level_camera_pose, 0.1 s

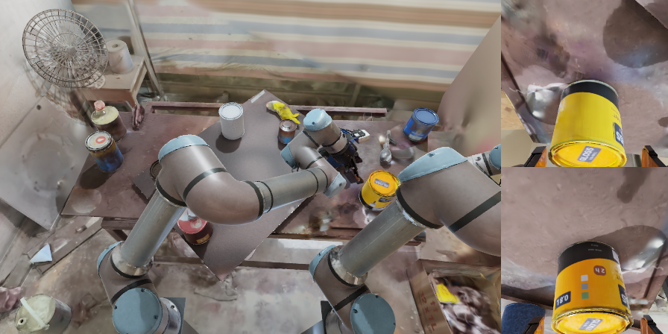R 605 884 562, -71 69 13, -18 -1 -98, 87. L 423 881 598, 68 72 -14, 18 2 98, 87. Camera 1061, 2 82 57, 100 -3 0
R651721391429569513482499402087 L606720399568572486518502598087

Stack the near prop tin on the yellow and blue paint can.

R644707403429570510486500401087 L596707410568572490514501599087
